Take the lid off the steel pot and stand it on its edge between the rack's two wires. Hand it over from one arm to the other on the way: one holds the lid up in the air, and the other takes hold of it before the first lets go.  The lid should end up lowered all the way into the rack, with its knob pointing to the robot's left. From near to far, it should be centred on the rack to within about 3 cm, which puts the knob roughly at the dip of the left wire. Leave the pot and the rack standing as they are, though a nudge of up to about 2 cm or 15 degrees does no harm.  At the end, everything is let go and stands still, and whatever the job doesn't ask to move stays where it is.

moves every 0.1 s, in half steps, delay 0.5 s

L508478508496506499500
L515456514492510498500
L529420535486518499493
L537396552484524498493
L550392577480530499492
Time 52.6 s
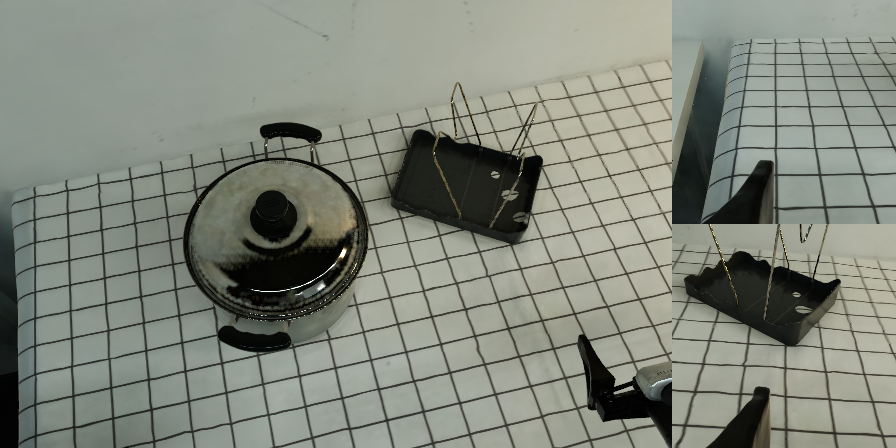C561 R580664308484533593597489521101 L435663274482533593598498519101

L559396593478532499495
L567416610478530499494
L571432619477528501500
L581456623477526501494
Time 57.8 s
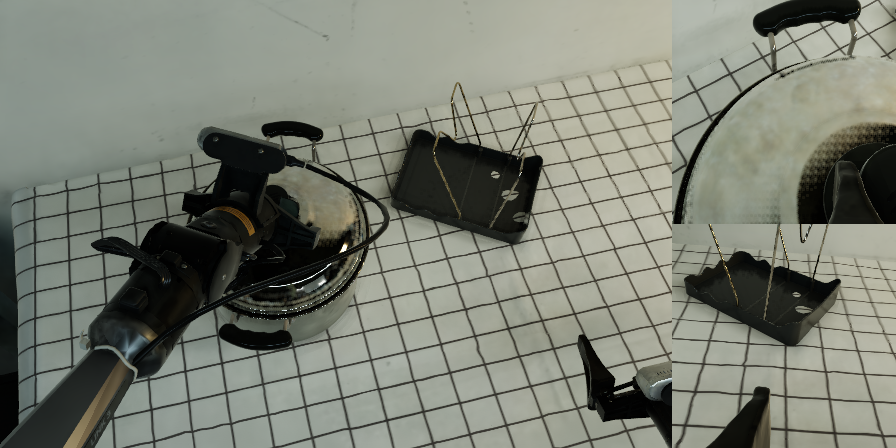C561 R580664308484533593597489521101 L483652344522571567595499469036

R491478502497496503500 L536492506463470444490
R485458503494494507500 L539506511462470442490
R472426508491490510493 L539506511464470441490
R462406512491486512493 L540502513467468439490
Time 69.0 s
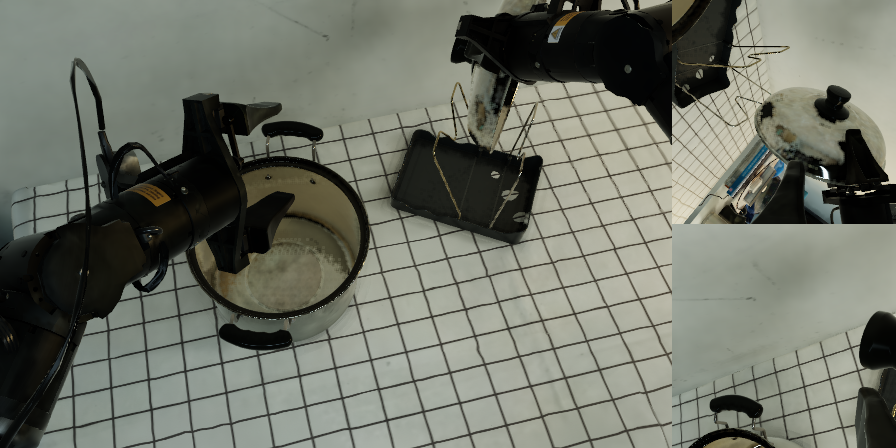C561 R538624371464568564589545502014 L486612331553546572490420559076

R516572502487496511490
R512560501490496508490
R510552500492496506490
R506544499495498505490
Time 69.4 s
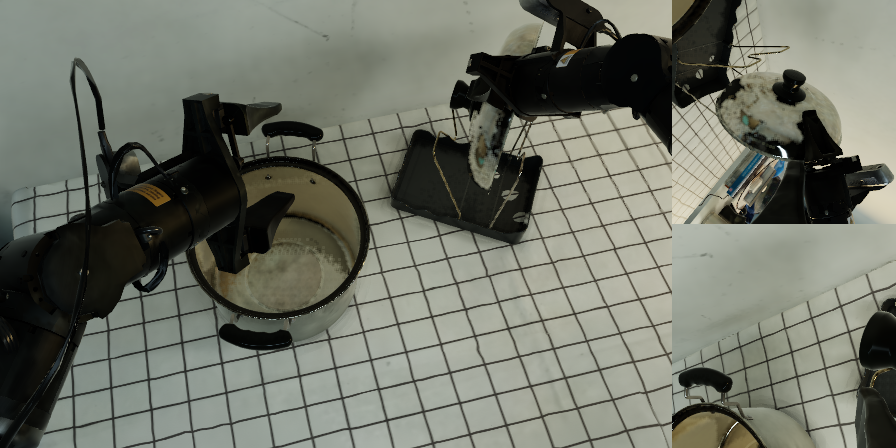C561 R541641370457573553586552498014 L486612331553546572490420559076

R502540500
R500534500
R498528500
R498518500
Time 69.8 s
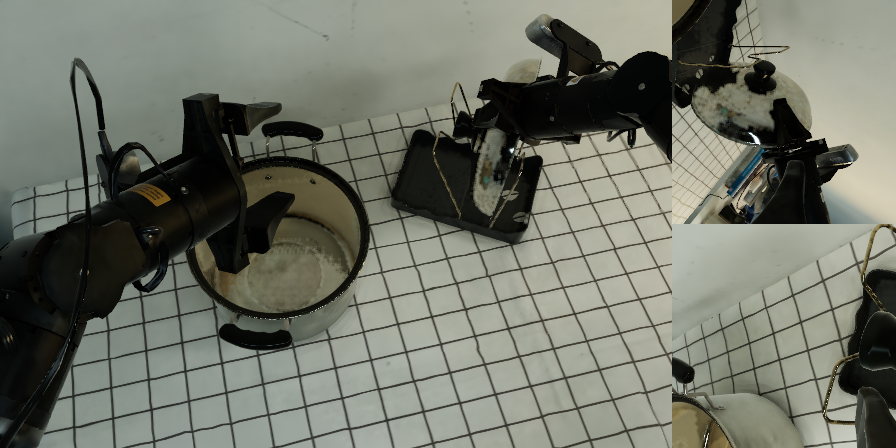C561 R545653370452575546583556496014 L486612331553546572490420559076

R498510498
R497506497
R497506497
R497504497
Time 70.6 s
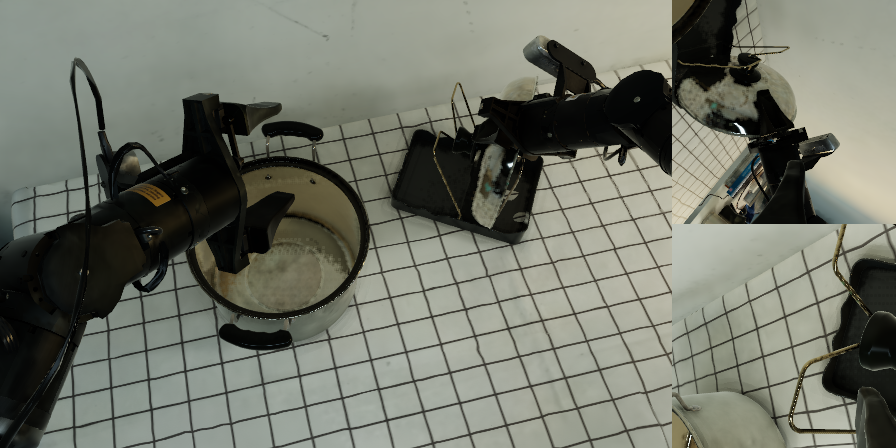C561 R546660371451575545583556496014 L486612331553546572490420559076

hold
R498498500500500500515
R496498499500500500515
R497484493498500498528
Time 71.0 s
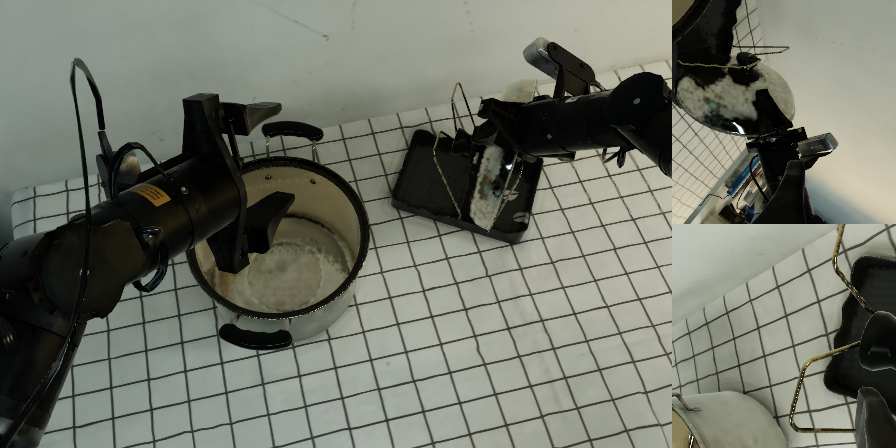C561 R546661370451574545582557496014 L486612331553546572490420559076

R499472485497502495518
R510458476495506487513
R521454464491506477506
R525444454489510469507
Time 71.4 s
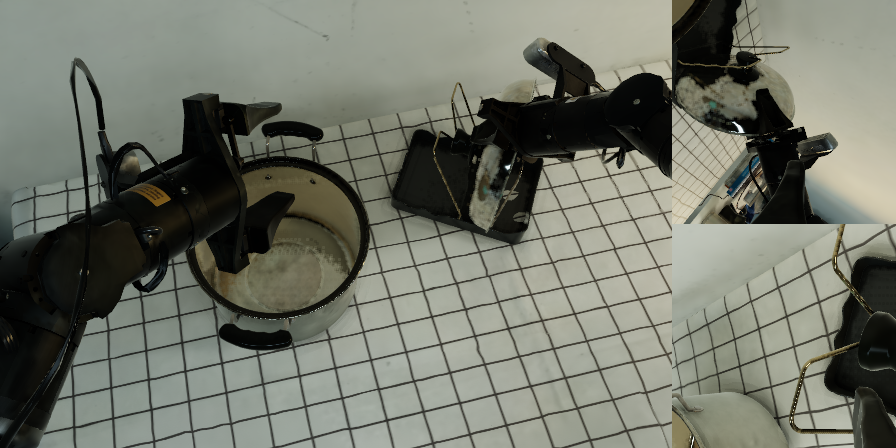C561 R546661370451574545582557495022 L486612331553546572490420559076

R530438449490514463505
R526436450492518461500
R524438456496520462500
R521448464497518469500
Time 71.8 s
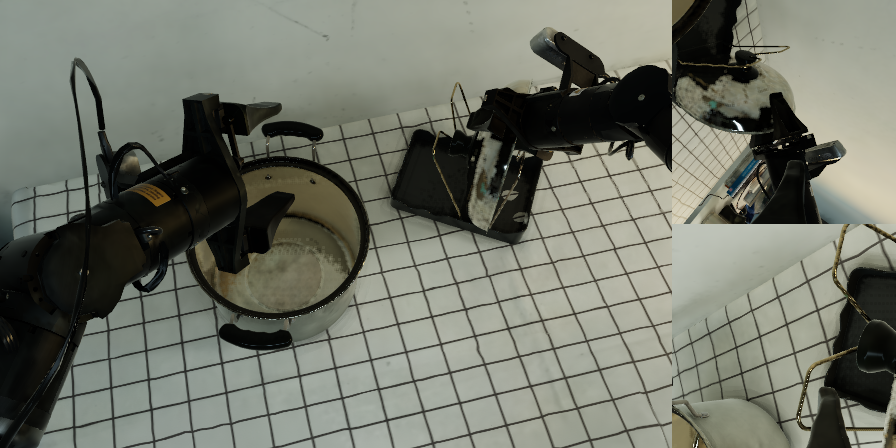C561 R547657370454575548583556493047 L486612331553546572490420559076

R520458468498516473500
R518470475499512479500
R515478481500510484500
R513488487498506489500
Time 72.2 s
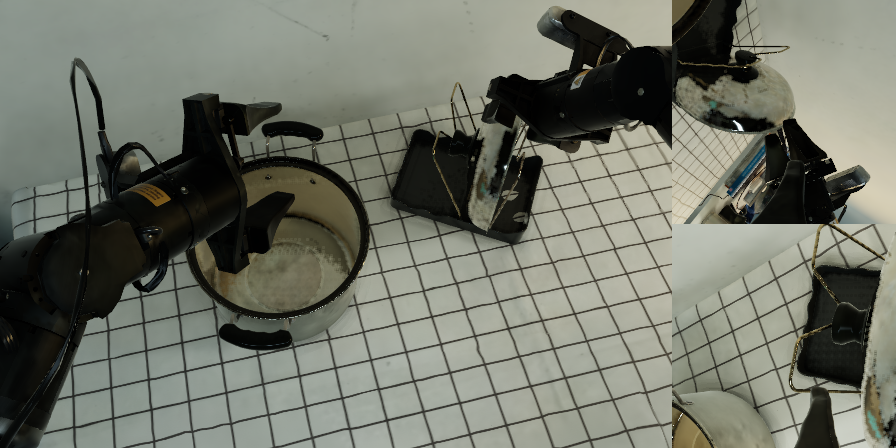C561 R550644364473583548591538485054 L486612331553546572490420559076

R510496490497504493500
R508500492497502495500
R508500494497502495500
R508500494497502495500
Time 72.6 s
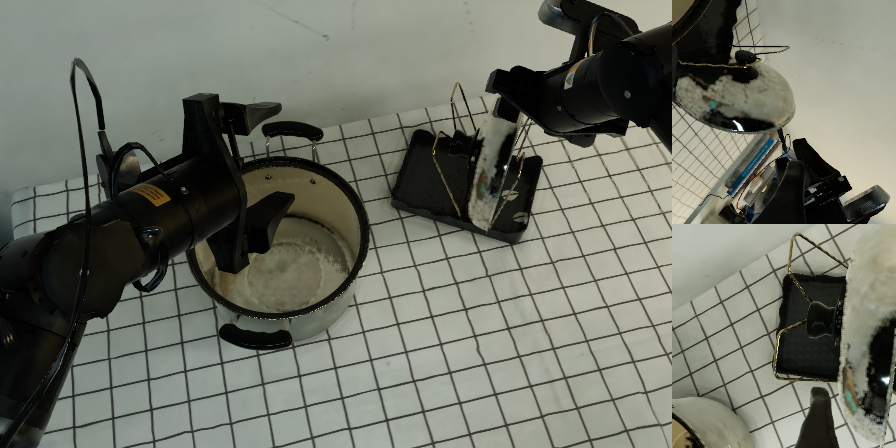C561 R552637360487586550594527479054 L486612331553546572490420559076

R508500494
R505500495
R503500497
hold
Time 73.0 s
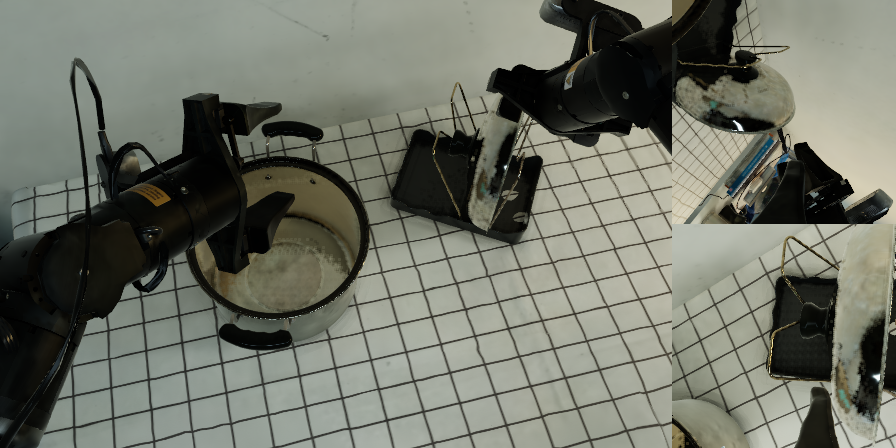C561 R552636359489586550594525478054 L486612331553546572490420559076

hold
hold
hold
hold
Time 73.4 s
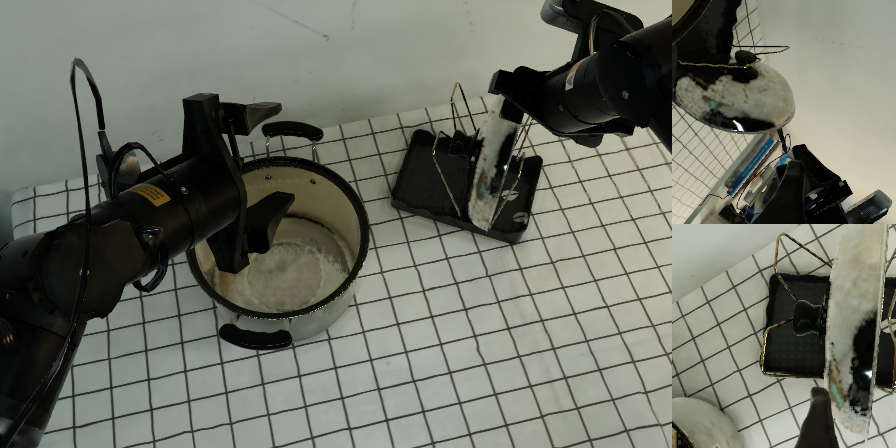C561 R553636358491587549595523478054 L486612331553546572490420559076

hold
hold
hold
hold
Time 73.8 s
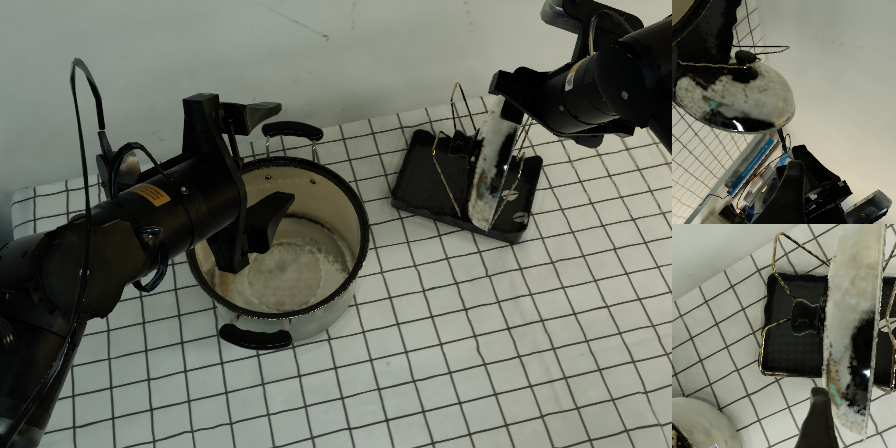C561 R553636358491587549595522478054 L486612331553546572490420559076

hold
hold
hold
hold
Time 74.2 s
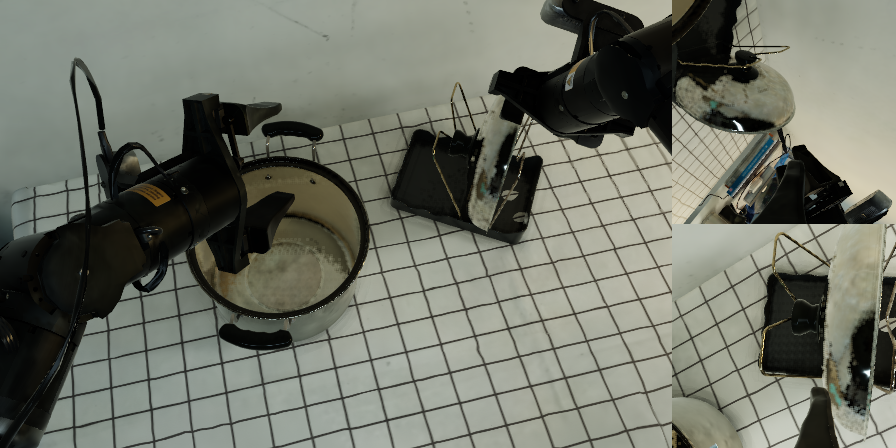C561 R553636358491587549595522478054 L486612331553546572490420559076

done
